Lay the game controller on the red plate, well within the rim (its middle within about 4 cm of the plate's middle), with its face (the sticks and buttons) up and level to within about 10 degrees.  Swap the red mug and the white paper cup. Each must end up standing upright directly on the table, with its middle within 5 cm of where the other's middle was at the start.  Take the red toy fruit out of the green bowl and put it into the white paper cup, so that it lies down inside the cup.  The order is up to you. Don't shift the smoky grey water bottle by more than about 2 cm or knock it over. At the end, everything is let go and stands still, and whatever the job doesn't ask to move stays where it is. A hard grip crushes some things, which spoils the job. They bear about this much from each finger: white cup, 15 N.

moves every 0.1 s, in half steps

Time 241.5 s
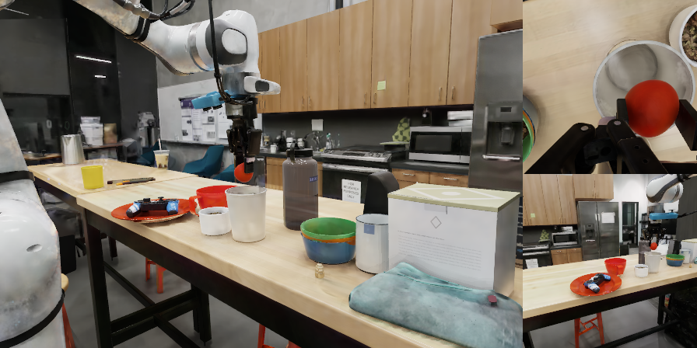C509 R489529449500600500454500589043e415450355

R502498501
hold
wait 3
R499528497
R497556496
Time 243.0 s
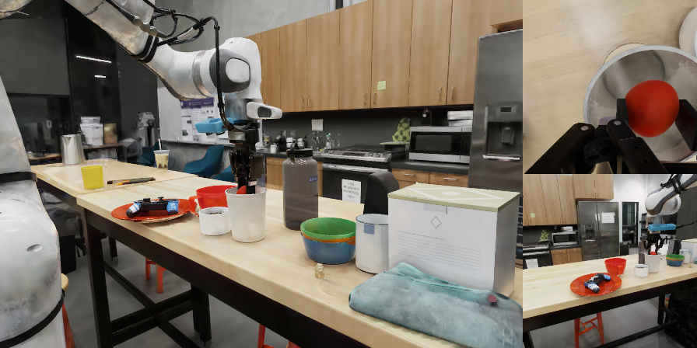C509 R489543450499600500454500589043e418450358

R497532494
R497530494
R497530494
R497528494
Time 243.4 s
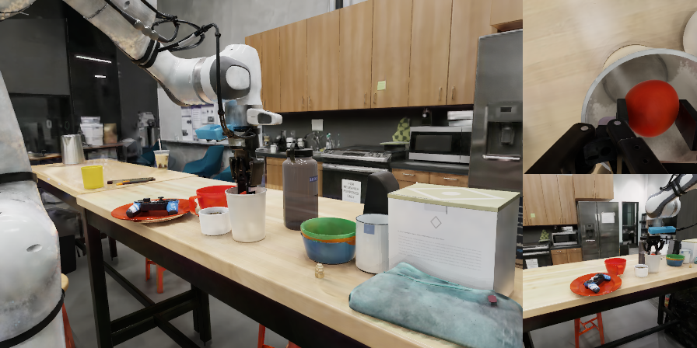C509 R489547450499600500454500589043e418450358

R497526494
R497520494
R497514494
R497510494
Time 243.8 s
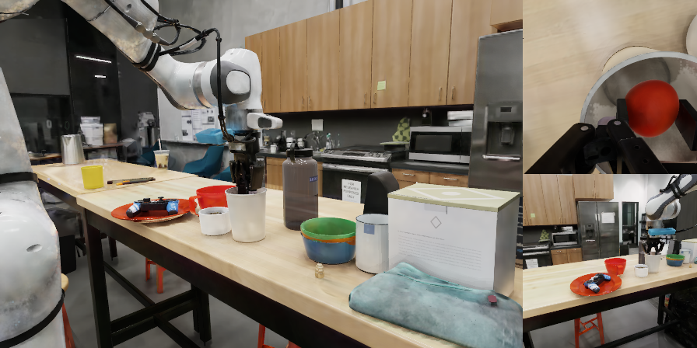C509 R489549450499600500454500589043e419450359

R497508494
R496508495
R496504495
R497500496
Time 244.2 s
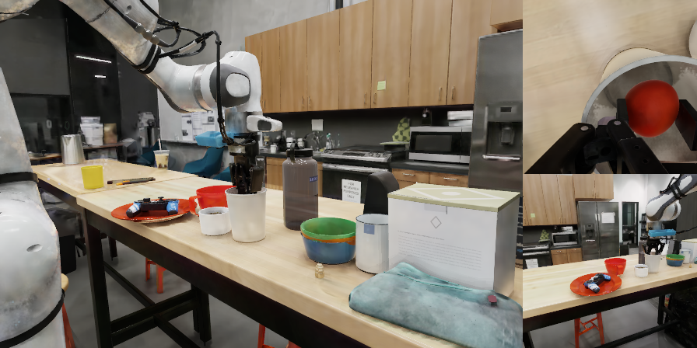C509 R489550450499600500454500589043e419450359

R496496498
R497496496
R499496497
R499496497
hold
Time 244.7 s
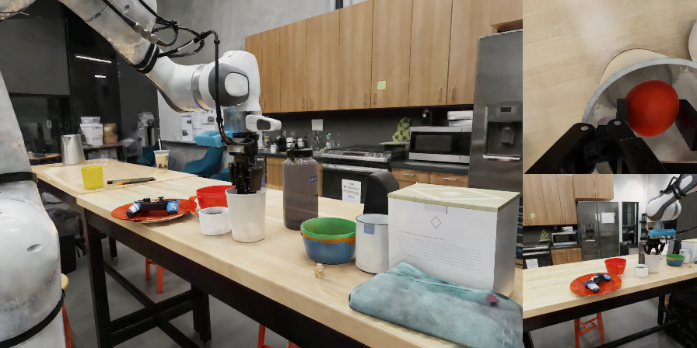C509 R488550450500600500454500589043e418450358

hold
hold
hold
hold
R500502500500500500514
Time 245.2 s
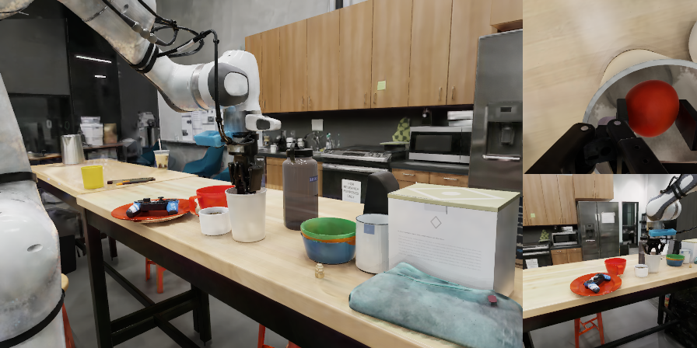C509 R488550449500600500454500589043e418450358

R500500500500500500506
R500500500500500500506
hold
hold
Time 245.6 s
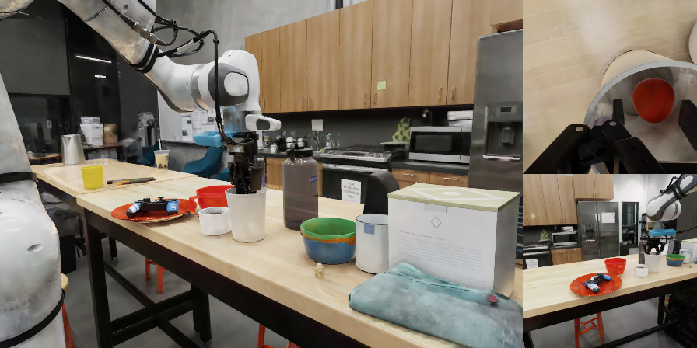C509 R488550449500600500454500589049e418450358

hold
hold
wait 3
R500452500
R500406500
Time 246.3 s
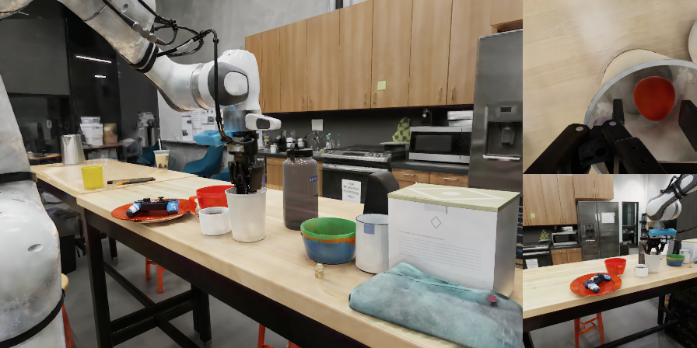C509 R489548449500600500454500589049e418450358

R491380520
R480370537
R467414562495500502483
R461460579492500503483
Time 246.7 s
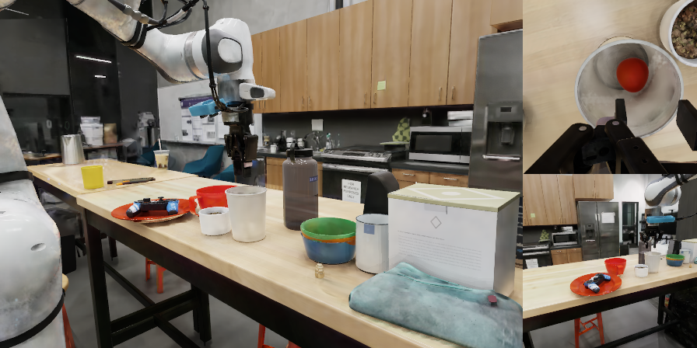C509 R486531454503600502454500589041e416450356

R461500590489500503486
R471516575491498504500
R477522578490500506500
R478518581490500506500
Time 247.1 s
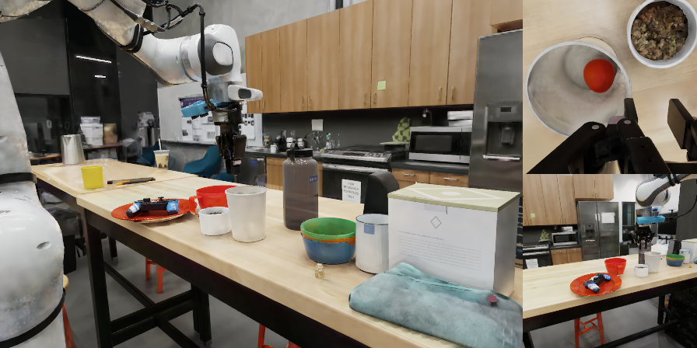C509 R480533465504600499454503589032e420451361

R474514592491500504500
R478510576491500504500
R474512579491500504500
R473512581491500504500
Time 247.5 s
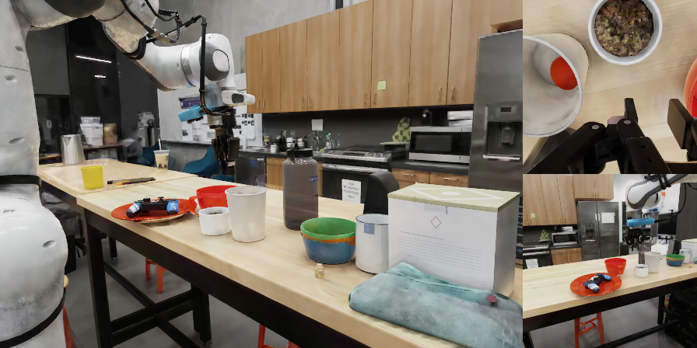C509 R476534476506600497454505589032e425453368

R469514592491500504500
R476512576493500505500
R474512579490500506500
R475514582490500506500
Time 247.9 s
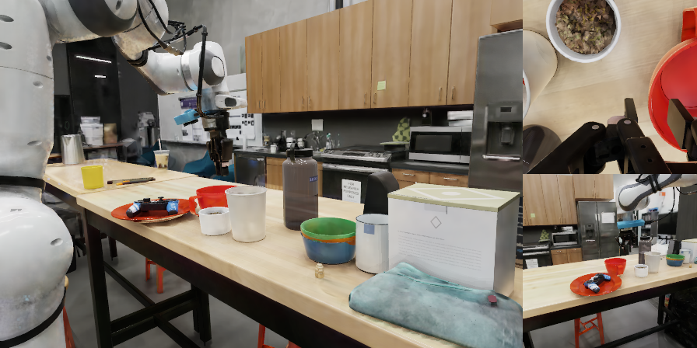C509 R472536486507600495454507588032e430456376

R470514591491502504500
R475512577493502505500
R474514579491502504500
R475514582490502506500
